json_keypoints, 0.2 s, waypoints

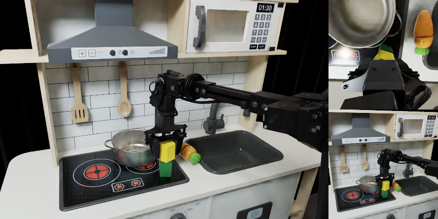R 327 72 63, -1 -1 -100, -4 -100 1, 38. Camera -95 293 352, 83 -42 -37, -44 -90 3
{"arm": {"points": [328.1, 72.7, 182.9, 327.9, 100.6, 62.6, 325.8, 42.5, 63.2]}}

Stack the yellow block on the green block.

{"arm": {"points": [328.7, 70.3, 181.9, 327.9, 79.2, 61.8, 327.1, 59.2, 62.0]}}
